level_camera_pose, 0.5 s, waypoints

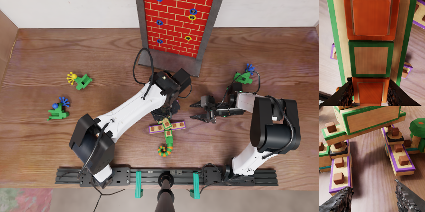R 135 803 263, -94 35 4, 4 0 100, 43. L 10 744 231, 1 100 -3, 90 0 44, 30. Camera 873, -1 94 34, 100 1 0
R534701316406535504504500600043 L503686308501600497590500544030

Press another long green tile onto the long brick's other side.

R534701316406535504504501600044 L504687308503600495590500543020
